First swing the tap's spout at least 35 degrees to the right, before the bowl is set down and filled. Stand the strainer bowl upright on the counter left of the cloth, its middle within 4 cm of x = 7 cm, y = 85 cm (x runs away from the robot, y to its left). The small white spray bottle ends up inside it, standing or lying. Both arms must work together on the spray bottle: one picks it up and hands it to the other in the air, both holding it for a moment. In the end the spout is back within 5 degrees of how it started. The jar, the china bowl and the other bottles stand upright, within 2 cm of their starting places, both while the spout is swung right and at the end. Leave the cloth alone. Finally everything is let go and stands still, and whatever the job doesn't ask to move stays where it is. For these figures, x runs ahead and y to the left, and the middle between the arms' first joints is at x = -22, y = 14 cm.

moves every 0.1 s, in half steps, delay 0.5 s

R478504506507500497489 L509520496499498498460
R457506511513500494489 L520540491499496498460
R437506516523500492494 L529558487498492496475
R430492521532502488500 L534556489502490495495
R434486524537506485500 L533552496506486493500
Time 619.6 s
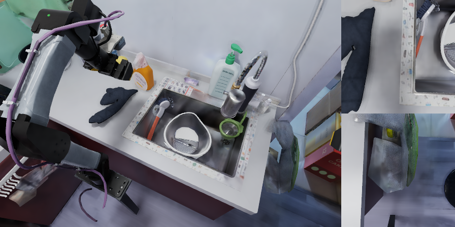C554 R614605296520587545591500459093 L453608368520589541592498460093

R438486528537508485500 L533554500507484492500
R442488531538512487500 L534556502507482492500
R445488534538514487500 L535556504507482492500
R447486533541516488500 L535554504507482492500
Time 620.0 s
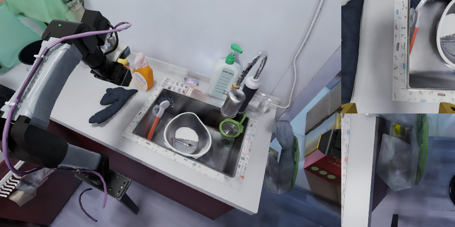C554 R605610297518586548593500463083 L456617365521591535591495459051

R449484532541518490500 L536554506509482491500
R450482530544518491500 L537554503508482490500
R450480530544518491500 L537554503508482490500
R448478531545518492500 L537554505508482490500
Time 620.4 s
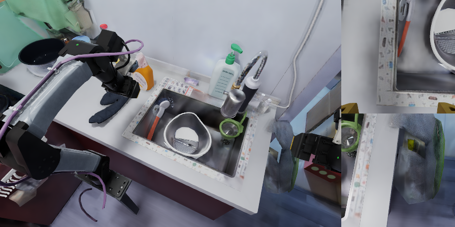C554 R593611299520579557595499468083 L461627362521592534592493462050

R448476531546520494500 L537554505508482490500
R447478529546520494500 L537554505507482490500
R447482529546520494500 L537556505507482490500
R445486530543518493500 L540560506507482490500
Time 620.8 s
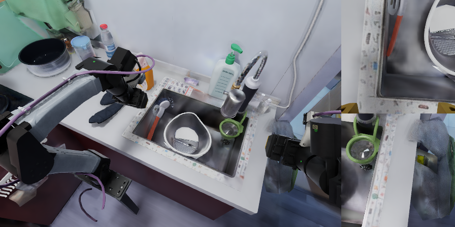C554 R578615303524569568595496470083 L467640360521592533594491466050

R445486528544516495500 L539566504505482491500
R443482529545516497500 L539568504503482492500
R444482526543514498500 L537562505505482491500
R463480519535514499500 L529542511506484493500
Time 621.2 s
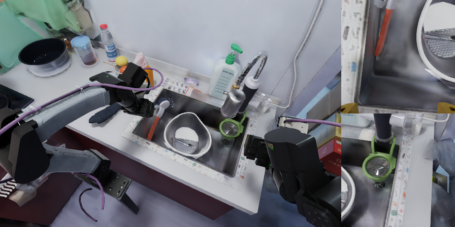C554 R566615307527557578596495471083 L473651357522592533595488470050

R470480516531514501500 L527534510506484493500
R473480513529512502500 L525530511506486495500
R467486511527510501500 L520536504505488496500
R475492507522508501500 L512532503504488498500
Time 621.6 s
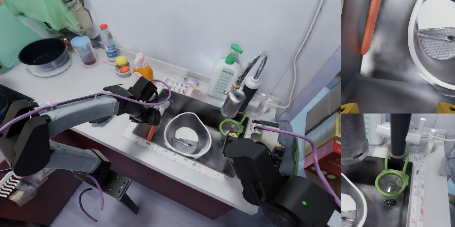C554 R554618311530543585595494470083 L479662355523592532596485475050

R481490507520508500500 L511526506504490498500
R486488504517506499500 L511520506505490497500
R486490502514506498500 L509522505504492498500
R485494500514504496500 L505522502502492499500
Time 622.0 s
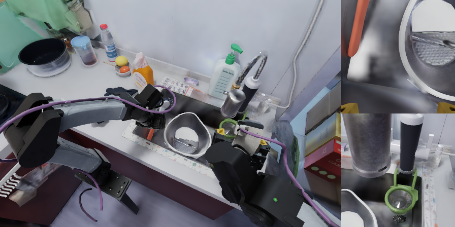C554 R547617314532532589594496467083 L483668354524591534596483478050

R485496500511504495500 L505522502502492499500
R485496500511504495500 L505522502502492499500
R489494501509504496500 L503520501503494501500
R495496498507504497500 L499514503503494501500
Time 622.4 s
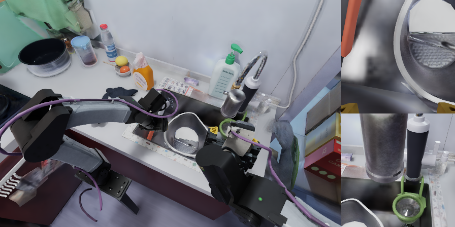C554 R543617315533527591594499466083 L485671354524591534596482481050

R499496498505504497500 L497510503503494501500
R501498497505504496500 L495508504503494501500
R500500496505504496500 L495508503
R502500495502504495500 L494510501
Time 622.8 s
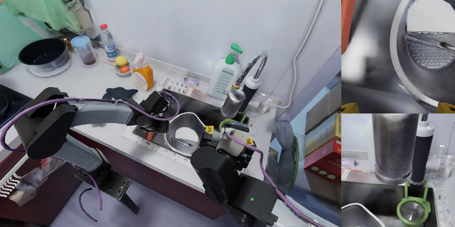C554 R541617316533523592594499466083 L487674354525591534596481482050

R503500497 L494508501
L498506501
hold
hold
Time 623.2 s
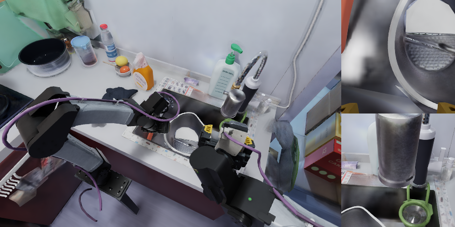C554 R540617316533521592594500466083 L487675354525590535596480483050

hold
hold
hold
R507502525 L502512504
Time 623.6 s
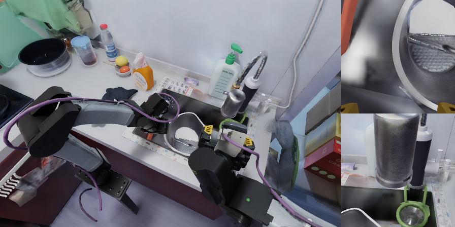C554 R540617316535519592594499465083 L487676354523590536597481485050

R516504550 L504526509
R523504573 L507538515501502502500
R527506587 L511542519
R518504591503492505500 L515538524
R512500593503488507500 L516534526505504496500
R511494592505486506500 L514534526505504496500
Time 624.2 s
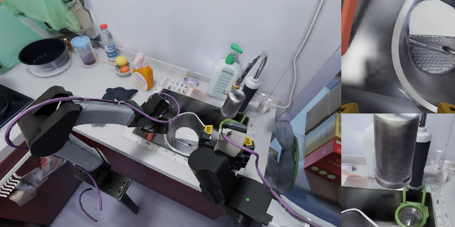C554 R540617317536519592593498464083 L487677354523590536597481485050

R511484592507486510500 L515534528505506496500
R521470565509480511500 L515534528503506497500
R531462539512474512500 L516534526503506497500
R545462506512466512500 L517532527503506497500
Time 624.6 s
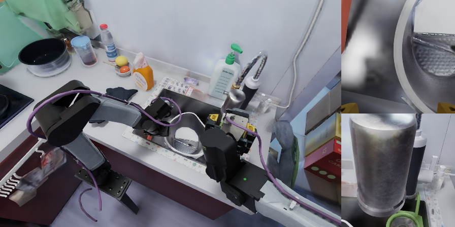C554 R547620328540520589591495460083 L488685355521591534597483485050

R564466481511464510500 L520530528505506496500
R575464472510460508500 L523528531504506494500
R574464475511454506500 L526526532504506494500
R565466479511448506500 L528524536506506493500
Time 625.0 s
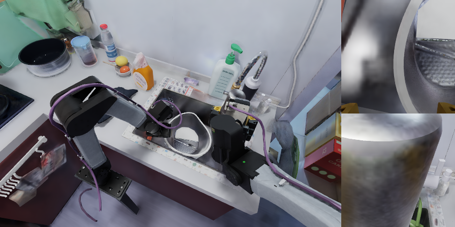C554 R552623339538523590593493463083 L489692358521591535598483485050

R551472481511442504500 L533522538505506491500
R516474488508450503500 L529508535505506491500
R505478491508450503500 L528506533505506491500
R500480491508450503500 L527506529505506491500
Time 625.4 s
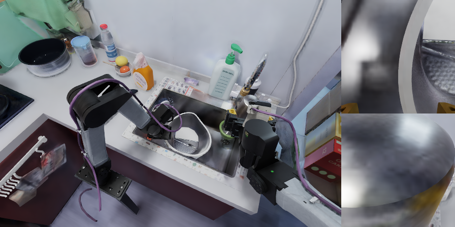C554 R564623336524524594597497476083 L489699359519592534598485485050

R510480489508454503500 L525512526503506492500
R501480488507460501500 L521508521502506495500
R494480492507462501500 L522504523502506495500
R491480495507466501500 L522500523501506493500
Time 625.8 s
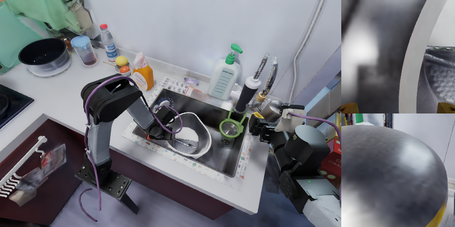C554 R578621334510523597599499490083 L491704362520592535598485485050

R497482497507470501500 L521502521502506495500
R499478498507474501500 L517504518500506496500
R502472499509476500500 L516504517500506496500
R504466500511478499500 L517502518500506496500
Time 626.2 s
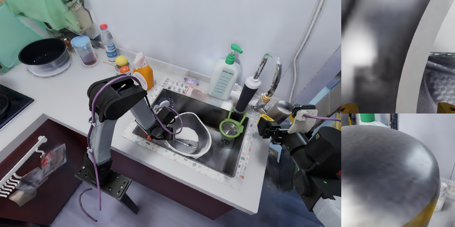C554 R583621333497523597600501503083 L492707363520591535598484485050

R507462501511478499500 L517502518500506496500
R503460501513480499500 L516500517500506496500
R498458501512484497500 L516498515500506496500
R494458501512486497500 L513496514500506496500
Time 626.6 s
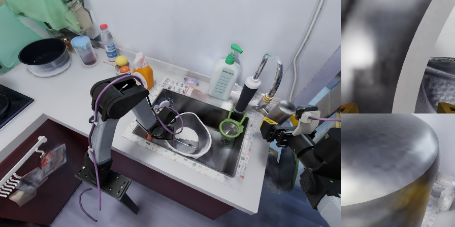C554 R585623332487524596599503513083 L493708364520591536598484485050

R494458501512488497500 L513496514500506496500
R494462501511490499500 L513496514500506496500
R496464500509490500500 L513496514500506496500
R496468500509492500500 L511498510500506496500
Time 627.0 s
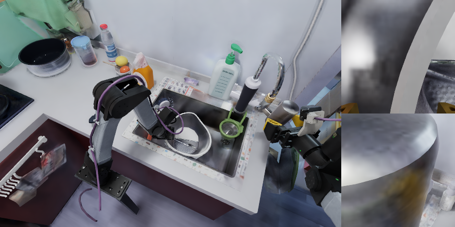C554 R587624332482524595598503518083 L493709365520591536598484485050

R496478500506494499500 L509500505
R496490500 L504500500
R497494499
R500494500
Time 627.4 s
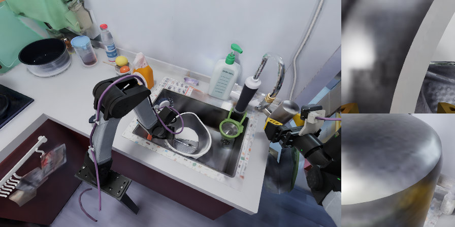C554 R587622333480523595598502520083 L494709366521591536597484485050

R502496499
R503496501
R503496501
R503496501
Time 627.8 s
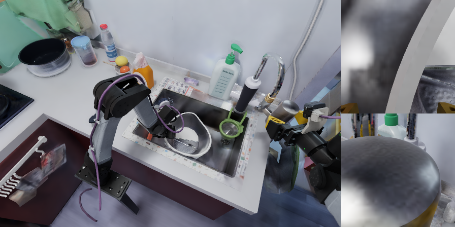C554 R586619333477520595597502523083 L495709367523590536597483482050

R503496501
R503496501
R503496501
R502496499
R502496499
hold
L500500500500498500460
L502500499500498500460
L502500499500498500471
L498502496498500501488
L499502498498500501489
L499502498498500501489
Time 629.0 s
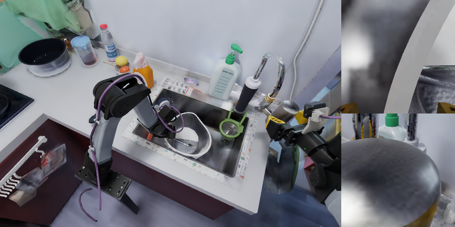C554 R586619333477520595597502523083 L495709367523590536597482482040

hold
hold
hold
hold
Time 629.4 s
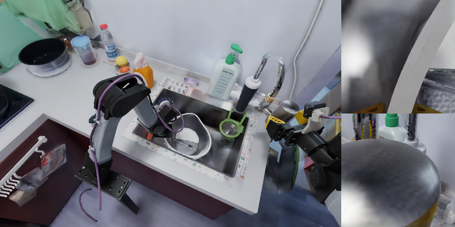C554 R586619333477520595597502523083 L495709367524590536597482482012

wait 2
R502500490 L497476499
R502498481 L497452499
R502498471 L496424500
R499506465 L497402503
R495522460489496505500 L507384515506500495490
R491538460484494508500 L511380519507500492490
R487546458483492510500 L511382519507500492490
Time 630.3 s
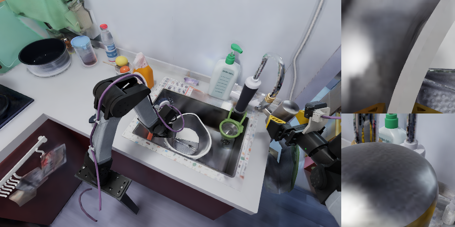C554 R587618332478519596597501523083 L495708367523591535597482482012

R485552458481492511500 L508384516507500492490
R485554458481490511500 L506384513506502493490
R485552458481490511500 L506384513506502495490
R489554461481490511500 L506380513506502493490
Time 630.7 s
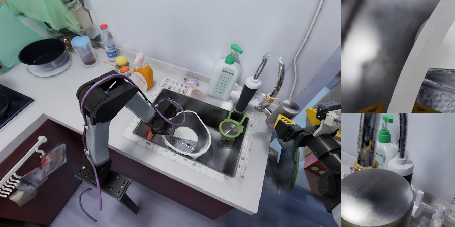C554 R589611328481513597598496519083 L493698366520592533597485483012

R490556463479490512500 L506380513507502492490
R493560470479488512500 L503378512507502492490
R497562475479488512500 L504378509507502492490
R501564484479486512500 L504378509507502492490
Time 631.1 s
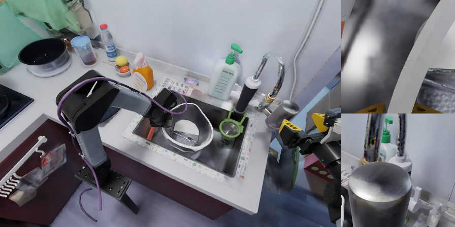C554 R590609322482512598598495519083 L493684367520592533598485484012

R505564491480484514500 L504376509507502492490
R507564501480484514500 L502376508507502492490
R510562507480484514500 L499374507507502490490
R509552509483484510500 L492376506507502490490
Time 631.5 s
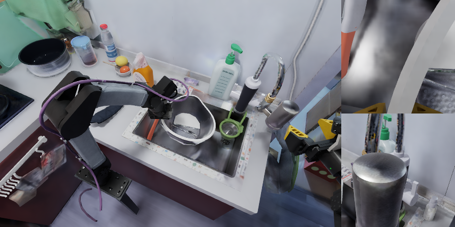C554 R592609317482514597598494519083 L493670368519592533598485484012

R509540509486484509500 L482376504508500490490
R510536508488484508500 L469384503508498490490
R510536508487484510500 L457390502507496490490
R511540510487484510500 L442404503507492490490
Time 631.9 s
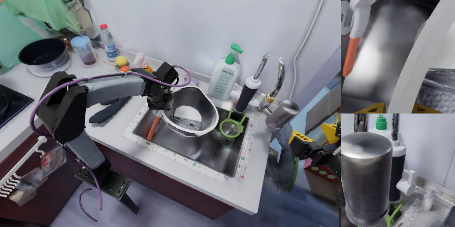C554 R596614316481518597598496520083 L493656369519593533598486484012

R510540508487484510500 L433414502508490490490
R510542508487484510500 L426432501508490490490
R510540508486484513500 L423442500511490491490
R509540509486484513500 L425450504511490491490
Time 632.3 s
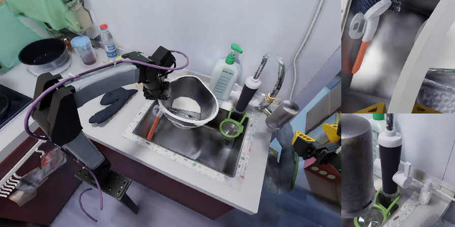C554 R601617318478521595597496523083 L490643371518593534598486487012

R508542507486484513500 L427460503511492491490
R507544506486486513500 L426472501509492491490
R509544505487486515500 L425480499507492492490
R508544507487486515500 L426484497507492492490
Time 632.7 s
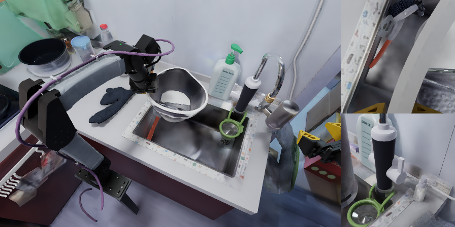C554 R606619320476523594596495526083 L477636373514593534599487496012

R509544509487486515500 L427482499509492491490
R505546511485486516500 L429480500509494491490
R504546509486486517500 L432480501510494493490
R502548510486486517500 L433480502510494493490
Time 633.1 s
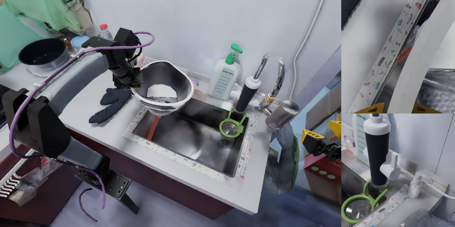C554 R610621323474526593596494529083 L463632375511592537599486506012

R501548511486486517500 L433482502510496493490
R497550512486486517500 L433482502512496492490
R496550515486486517500 L434482504512496492490
R494550516486488517500 L437482507513496494490
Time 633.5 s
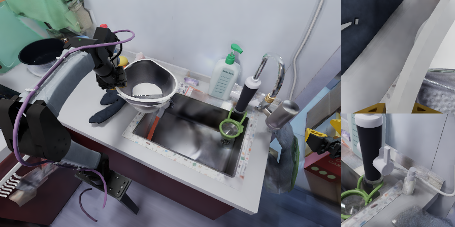C554 R615624325472528592595493531083 L449632376507593537598486516012

R491550518486488517500 L437482511513496494490
R485552520486488517500 L438482518511496495490
R485554520484490518500 L436484523511496495490
R480556524484490518500 L435480530514496496490
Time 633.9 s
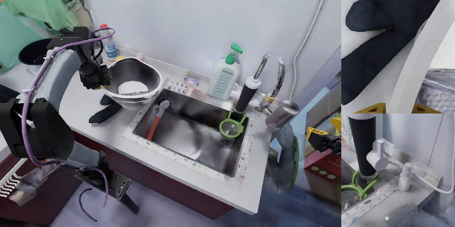C554 R619627329470531590594493533083 L433632377503593537595486527012

R477556526483490516500 L433476531516496497490
R476556529483490516500 L432474534516496497490
R478556530484492514500 L429474537519494498490
R478558530484492514500 L427476538519494498490
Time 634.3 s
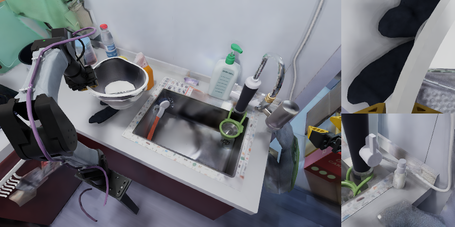C554 R622630332469532590594493535083 L419633376500593537592486535012

R477558531484494512500 L428476540519494498490
R478556532485494511500 L426474545520496500490
R478552532487496510500 L424474546521494502490
R480552533487496510500 L424476546521494502490
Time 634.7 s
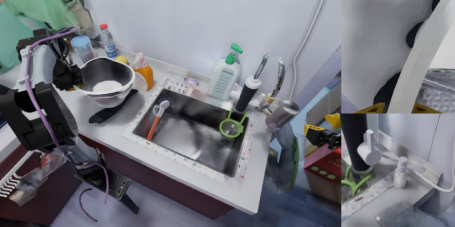C554 R623633336467534588593495537083 L406634378497594535589486544012

R480552533487496510500 L422476545521494502490
R481554535485496511500 L419476548521494503490
R478554534485496511500 L419476548520494504490
R478556534486496513500 L419476548520494504490
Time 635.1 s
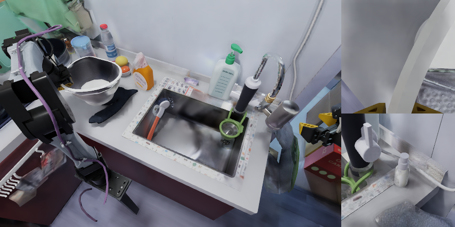C554 R622637340465537586592496539083 L393635380495594534585486551012

R478556532486496513500 L418476547520492504490
R478556534484498514500 L418478542520492504490
R478556534484498512500 L418478542517492503490
R476556533485498511500 L420486541517492503490
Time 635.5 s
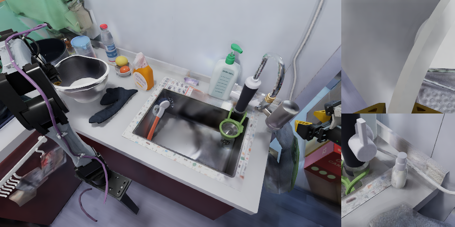C554 R621640344465538586592495539083 L381636382493594533581485557012

R475558531485496511500 L425492539514492502490
R477554522486498513500 L454494525513494500490
R479552521486498513500 L471504522513496500490
R478548519486498513500 L482510519513498500490
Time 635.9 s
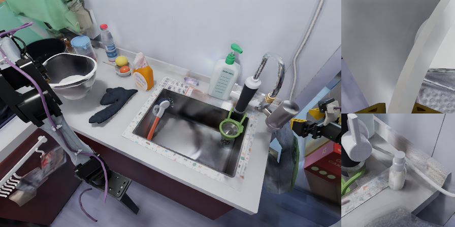C554 R621644350465540585592495540083 L365638387489593534576486564012

R479550521486496513500 L481518522514498502490
R476548515486496513500 L481520522513498500490
R475548512486496513500 L485522520513498500490
R476548509486496513500 L488518521514500502490
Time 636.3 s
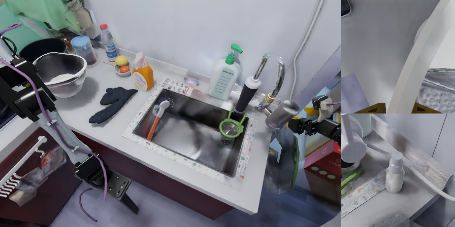C554 R621647354465542584591495540083 L354640390486593534573486567012

R476548509486496513500 L492514521514500502490
R476548509487496515500 L492508521514500502490
R475550507485496516500 L490502522515500504490
R473548508486496513500 L492504521515500504490
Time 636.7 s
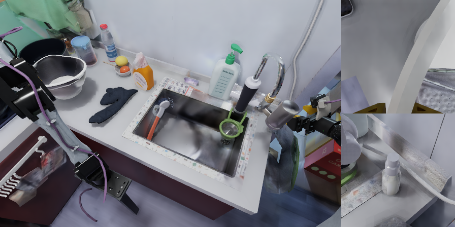C554 R621648356466542584591494540083 L353644390486593534572486568012

R473546508486496513500 L494506520514500502490
R472546506486496513500 L493500519514500502490
R476546505487498515500 L494492520515500504490
R475546503487498515500 L494490520515500504490
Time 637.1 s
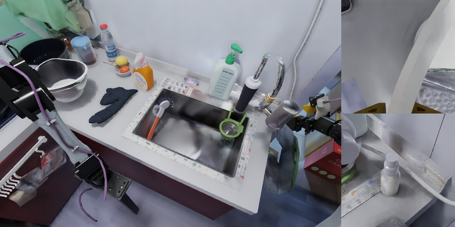C554 R621648357466543584591494540083 L352648390487593533572486568012

R475546503487496515500 L495488518514500502490
R474548501485496516500 L495484518514500502490
R478542499486496513500 L495484518514500502490
R483524497492498510500 L497484517514500502490
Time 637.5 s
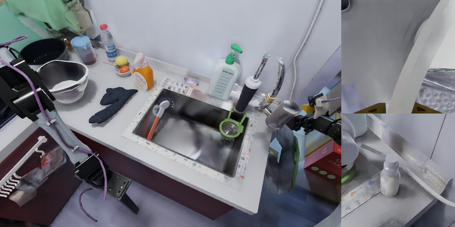C554 R621649358466543583591494541083 L352651390487593534572486568012

R491508495494498507500 L499486512512500501490
R493504494495500504500 L500484509509500500490
R495502494 L498480505507500501490
R496500495 L499482503
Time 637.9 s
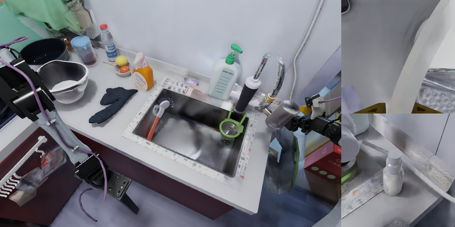C554 R619652359464544582591498541083 L352651391486593535572486568012

R497500497 L500482500
L500484500
L500484500
R498496501 L500486500
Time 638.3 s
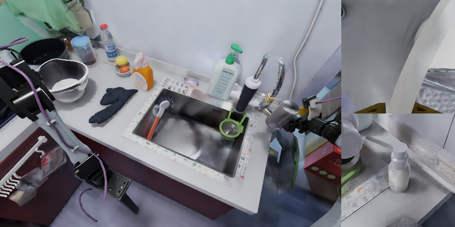C554 R618654359463546581591502541083 L352652392487591538572483567012

R498496501 L500490500
hold
hold
hold
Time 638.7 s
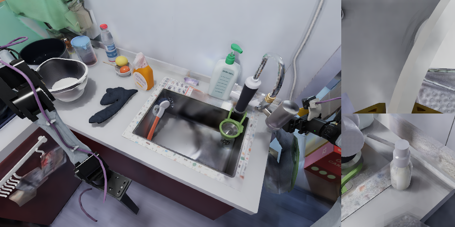C554 R618655358462546580591503541083 L351651393487591539572482567012

hold
hold
hold
hold
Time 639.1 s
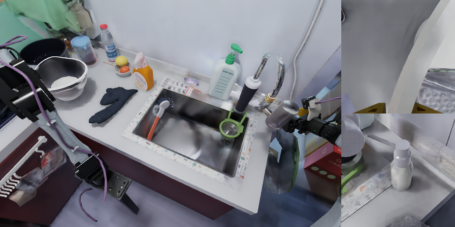C554 R618655358462546580591503541083 L351650393486591540572482567012

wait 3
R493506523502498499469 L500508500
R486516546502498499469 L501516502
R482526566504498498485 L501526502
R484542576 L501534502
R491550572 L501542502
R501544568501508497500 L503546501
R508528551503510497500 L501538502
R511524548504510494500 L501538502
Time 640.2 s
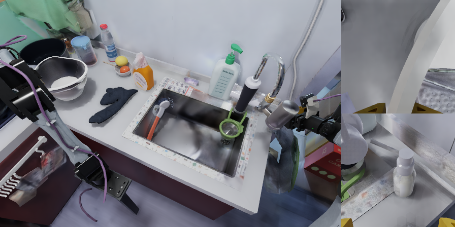C554 R615654362460545580590503543052 L351650393486590540572482567012

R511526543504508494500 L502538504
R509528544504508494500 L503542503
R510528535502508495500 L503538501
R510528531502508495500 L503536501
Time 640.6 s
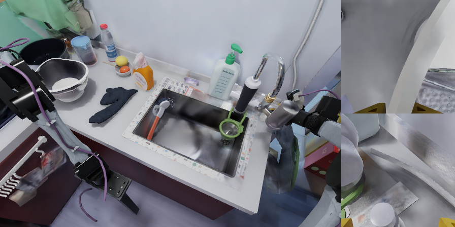C554 R610660371457546578589505546052 L351653393486590540572482567012

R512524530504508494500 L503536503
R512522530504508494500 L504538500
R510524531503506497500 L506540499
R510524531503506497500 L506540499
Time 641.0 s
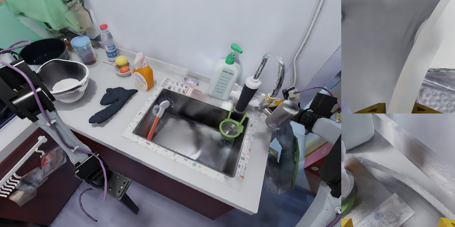C554 R609661376458545579589504545052 L351654393485590541572482567012

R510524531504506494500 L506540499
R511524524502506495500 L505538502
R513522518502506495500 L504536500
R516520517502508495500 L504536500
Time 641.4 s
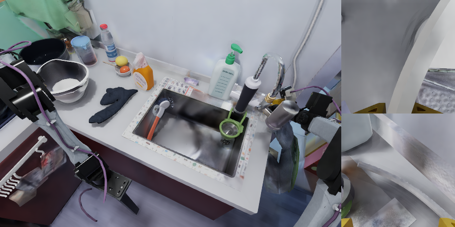C554 R607663378458545579589504545052 L351655393485590541572482567012

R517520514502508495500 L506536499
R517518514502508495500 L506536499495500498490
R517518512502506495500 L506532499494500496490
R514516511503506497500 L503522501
